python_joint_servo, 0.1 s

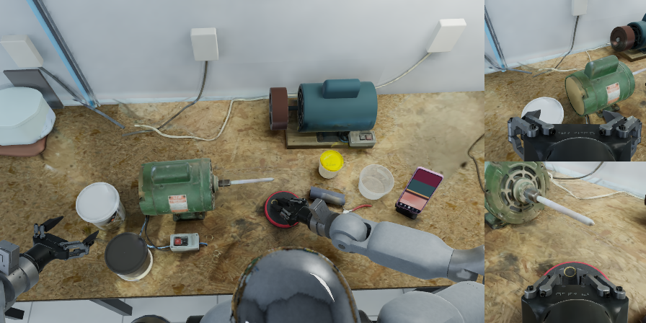R joints -26 34 -56 110 57 -12 13, 447 -52 24, 56 59 -58, 72 -69 1, 21. L joints 143 -52 -113 -122 -52 35 51, 303 456 280, 74 -30 -60, -39 -92 -1, 102. Camera -41 46 1210, 48 0 -88, -3 -100 -2
right.servo_j([-0.445, 0.586, -0.969, 1.919, 0.994, -0.216, 0.220])
right.gripper.move(0.021)
left.servo_j([2.491, -0.904, -1.972, -2.136, -0.900, 0.610, 0.891])
left.gripper.move(0.102)

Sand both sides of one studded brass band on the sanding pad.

right.servo_j([-0.462, 0.566, -0.963, 1.931, 1.016, -0.206, 0.253])
right.gripper.move(0.018)
